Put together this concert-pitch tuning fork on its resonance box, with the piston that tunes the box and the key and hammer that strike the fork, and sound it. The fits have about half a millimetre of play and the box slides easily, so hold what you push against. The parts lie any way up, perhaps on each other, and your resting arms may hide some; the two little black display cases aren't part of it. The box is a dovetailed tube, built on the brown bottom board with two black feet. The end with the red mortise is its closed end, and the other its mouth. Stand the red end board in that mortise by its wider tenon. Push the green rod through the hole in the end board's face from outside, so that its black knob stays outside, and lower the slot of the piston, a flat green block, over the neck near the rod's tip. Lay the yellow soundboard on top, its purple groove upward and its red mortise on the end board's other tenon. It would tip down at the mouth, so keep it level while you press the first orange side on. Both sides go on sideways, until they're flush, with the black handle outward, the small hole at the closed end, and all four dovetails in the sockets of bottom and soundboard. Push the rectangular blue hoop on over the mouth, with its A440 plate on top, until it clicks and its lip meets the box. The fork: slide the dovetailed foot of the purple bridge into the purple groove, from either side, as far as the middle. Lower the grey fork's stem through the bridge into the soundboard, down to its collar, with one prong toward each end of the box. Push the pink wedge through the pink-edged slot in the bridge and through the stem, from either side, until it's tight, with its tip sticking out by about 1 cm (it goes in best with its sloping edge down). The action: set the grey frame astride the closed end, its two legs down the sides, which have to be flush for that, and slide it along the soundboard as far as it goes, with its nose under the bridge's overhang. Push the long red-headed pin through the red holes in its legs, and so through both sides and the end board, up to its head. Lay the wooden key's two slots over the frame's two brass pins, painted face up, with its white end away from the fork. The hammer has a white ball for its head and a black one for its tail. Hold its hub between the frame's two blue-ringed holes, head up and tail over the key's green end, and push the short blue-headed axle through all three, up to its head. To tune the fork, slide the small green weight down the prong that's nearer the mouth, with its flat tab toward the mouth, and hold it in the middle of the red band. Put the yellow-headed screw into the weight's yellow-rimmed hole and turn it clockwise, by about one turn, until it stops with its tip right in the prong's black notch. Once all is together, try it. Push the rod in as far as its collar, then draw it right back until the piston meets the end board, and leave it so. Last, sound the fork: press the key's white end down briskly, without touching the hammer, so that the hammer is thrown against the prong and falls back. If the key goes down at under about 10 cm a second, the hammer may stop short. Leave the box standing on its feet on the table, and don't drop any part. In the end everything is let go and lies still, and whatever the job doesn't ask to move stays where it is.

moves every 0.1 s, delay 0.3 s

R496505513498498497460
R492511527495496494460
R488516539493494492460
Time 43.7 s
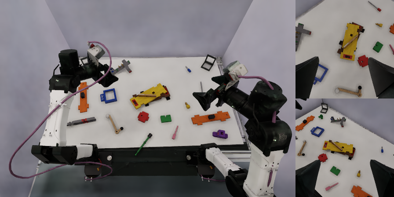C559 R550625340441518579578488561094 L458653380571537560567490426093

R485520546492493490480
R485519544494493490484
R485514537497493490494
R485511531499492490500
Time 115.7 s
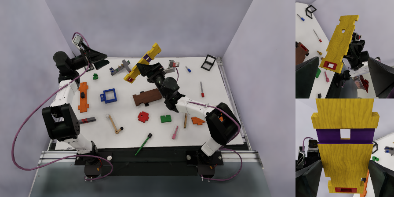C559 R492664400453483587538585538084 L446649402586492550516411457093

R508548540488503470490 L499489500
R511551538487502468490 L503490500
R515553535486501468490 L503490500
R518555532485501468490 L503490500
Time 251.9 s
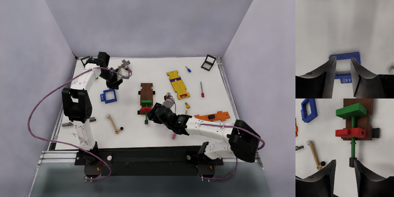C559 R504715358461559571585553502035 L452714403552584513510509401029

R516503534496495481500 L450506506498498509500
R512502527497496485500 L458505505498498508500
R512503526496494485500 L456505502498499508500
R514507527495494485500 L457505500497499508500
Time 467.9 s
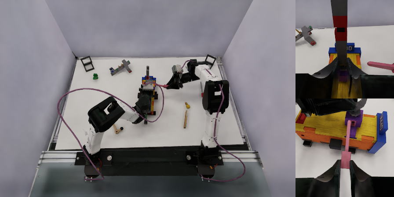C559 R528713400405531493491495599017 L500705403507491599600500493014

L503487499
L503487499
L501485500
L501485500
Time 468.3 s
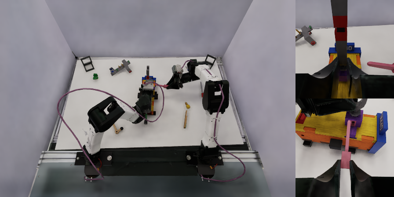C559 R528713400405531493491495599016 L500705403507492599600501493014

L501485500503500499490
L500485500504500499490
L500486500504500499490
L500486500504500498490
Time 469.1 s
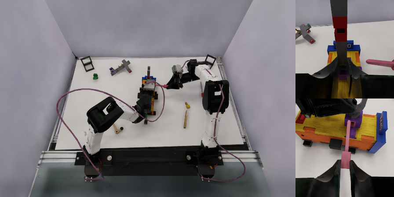C559 R528713400405531493491495600016 L501706403508495600600503492014

L499487500503499497490
L499490500503499497490
L499492500503499497490
L499495500502499497490
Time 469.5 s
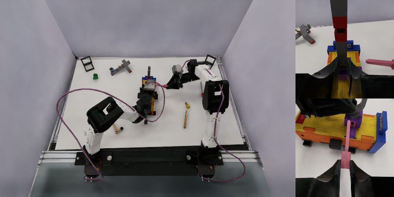C559 R528713400405531493491495600016 L501706402509495599600504492014

L498497500502499497490
L498499500502499497490
L498501499502499497490
R500502500500502494490 L498503499502499497490
R499505500499503488490 L497505499
R499508501498505482490 L497505499
R500506500499506478490 L497505499
R495502499500504481490 L498505500
R493500500502504484490 L498505500
R495499501502503489490 L498505500
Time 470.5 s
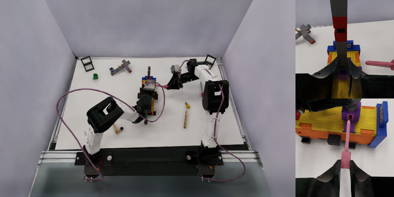C559 R528716401408539495494500600016 L501706402508494599600504492014

R496499502503503491490 L497505500
R495497502503503492490 L498505500
R495495502504502493490 L498505500
R495493501504501495490 L497511501
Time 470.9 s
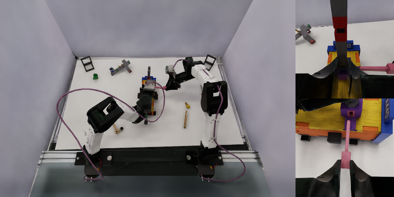C559 R526718400415552495497504600016 L501706402508493599600503492014

R497492501505501496490 L497514501496500502490
R498491502505501497490 L498514501496500503490
R499491502505500498490 L499514501496500503490
R498491502505500498490 L499513500496500503490
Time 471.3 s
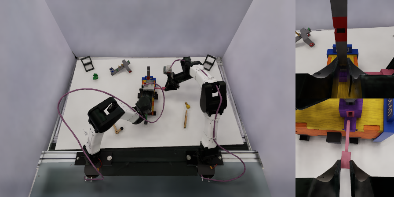C559 R525719400417555496499506600016 L501703402508489599600500492014

R498492501505500499490 L499513500496500503490
R498494501504500499490 L499513500496500503490
R499498500 L499513500496500502490
R500503500 L499513500496500503490
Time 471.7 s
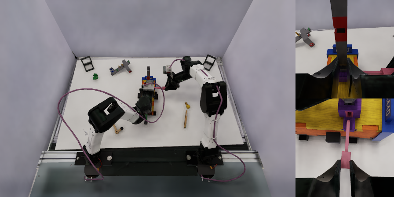C559 R525717400418557497499504600016 L501703402508489599600500492014

R501505499 L499512500496500503490
R501505499 L500512500496501503490
R501504499 L500512500496501503490
R500504499 L500511500497501503490
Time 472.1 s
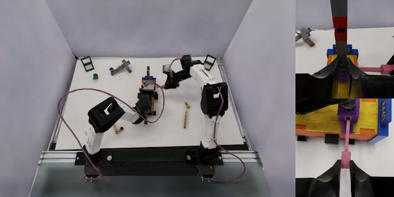C559 R525715401418557500499500600016 L501703402507489599600499492014

R500504499 L500511500497501503490
R500503500 L500511500497501503490
R500503500 L500512500496501504490
R500502500 L500512500496501504490
R500502500 L500512500496501504490
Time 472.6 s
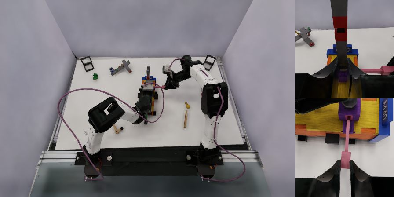C559 R525716400418557499499500600016 L501703402507489599600498493014

R500502500 L500511500497501503490
R500502500 L500510500497501503490
R500502500 L500510500497501503490
R500502500 L500511500497501504490
L500511500497501504490
L500512500496501504490
L500512500496501504490
L500511500497501503490
L500510500497501503490
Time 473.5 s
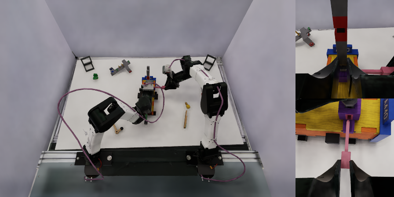C559 R525716400418557499499501600016 L501703402507489599600498493014

L500510500497501503490
L500510500497501503514
L500510500497501503513
L500510500497501503512
L499496501
L498487502503499499500
L499487502503499499500
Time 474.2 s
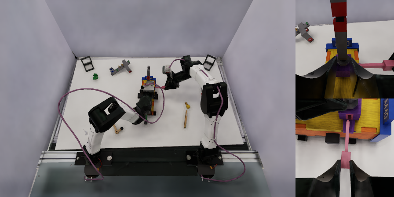C559 R525716400418557499499501600016 L501709401509495599600502491026

L499487502503499499500
L499485502504499498500
L499484503505499498500
L499484503505498498500
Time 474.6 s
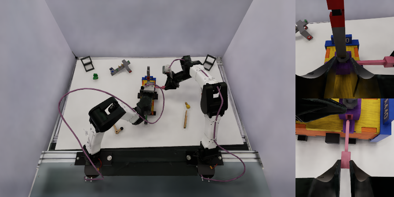C559 R525716400418557499499501600016 L501710401510496599600502490026

L499484503505498497500
R498500501 L500484503505498497500
R495500501501501501490 L500484503505499496500
R494500501 L500484503505499496500
R492501501 L500485503505499495500
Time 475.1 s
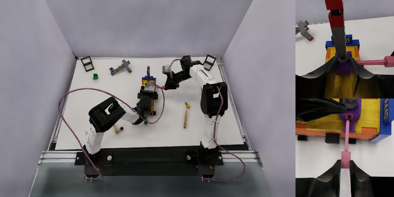C559 R525716400418557499499501600016 L501710401510495599599504490026

R491500499 L500486502504499495500
R490500498 L500488502503499496500
R490500498 L501491502502499497500
R491500498 L501493501
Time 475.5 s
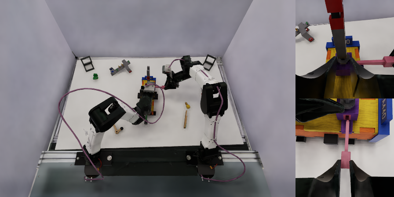C559 R524717401418557500501501600016 L501708401510494599599504491026

R493500498 L501495501
R496500499 L500499500
R497500499
R498500499
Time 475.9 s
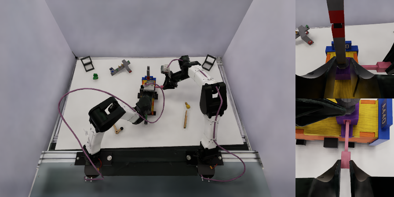C559 R522716401418557500500501600016 L502706402509491599600501491026

R498500499
R498500499
R498500499
hold
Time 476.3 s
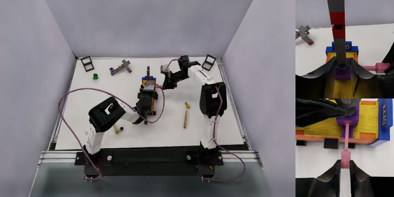C559 R522717401418557500501501600016 L501706402509491599600501491026

hold
R501498499
R501497499
R501497499
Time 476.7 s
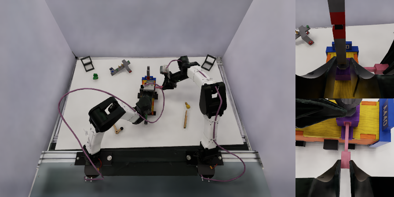C559 R521717401417556500500501600016 L501706402509491599600500491026

R501498499
R501498499
R501498499
R501498499
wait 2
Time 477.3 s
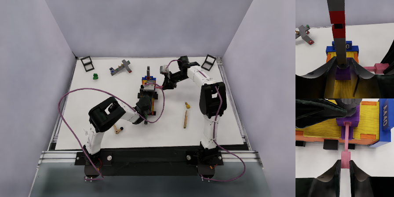C559 R521717401418557500500500600016 L501706402509492599600501491026

hold
hold
hold
R498500500499501499490 L499499500
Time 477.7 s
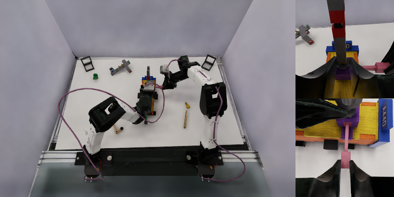C559 R521716401418557500500500600016 L501706402509492599600501491026

R497500501 L498499500
R496500501 L498499500
R495499501 L497499500
R494499501 L496499500
R494499501 L496499500
R493499501 L496499500
R493498501 L497499500
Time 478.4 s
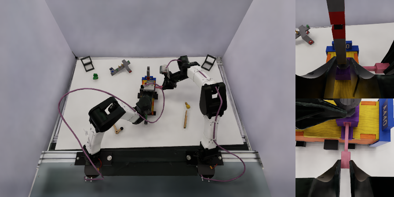C559 R521717401418558501501501600016 L501706402509492599600501491026

R492498501 L497499500
R492498501 L497500500
R493498501 L497501499
R493498501 L498502499
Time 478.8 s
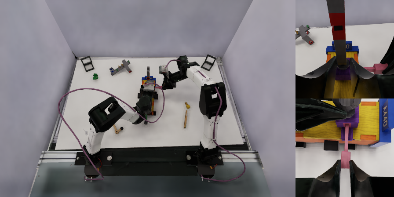C559 R520717401419558501502501600016 L501706402509491599600501491026

R493498501 L499503499
R493498501 L499503499
R493498501 L499503499
R494498501 L500503499
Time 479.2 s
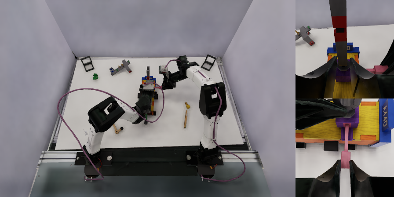C559 R520717401419558501502502600016 L501705402508491599600500492026

R496498501
R498498501
R498498501
R498498501
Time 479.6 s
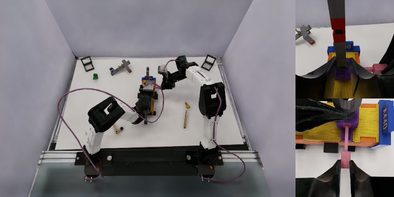C559 R519717401419558501502501600016 L500706402508492599600501492026

R499499501
hold
R502501500
R502501500
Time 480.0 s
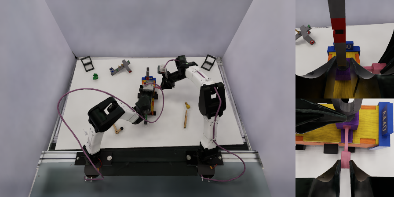C559 R518716401419558501501500600016 L500706402508492599600501492026

R502501500
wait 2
L500500500500500500473
L500500500500500500473
L500500500500500500483
L501500500500500500486
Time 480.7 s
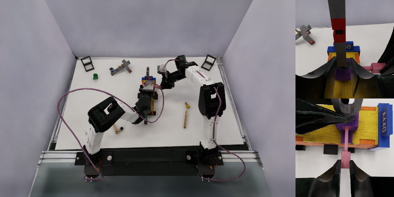C559 R518716401419558501501500600016 L500706402508491599600501492017

L501500500500500500486
L501500500500500500486
R495500500500501500490
R491500500
R488500500
R488500501
R485500501
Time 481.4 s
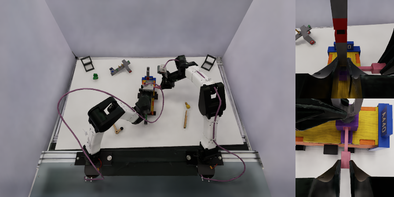C559 R518716401418558501501500600016 L500706402508491599600501492014

R482500502
R482500502
R482500502
R484501502
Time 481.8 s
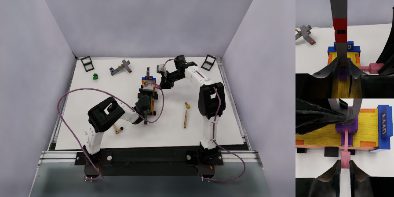C559 R516716401418557501503502600016 L500706402508491599600501492014

R485501502
R486500502
R487500501
R487500501
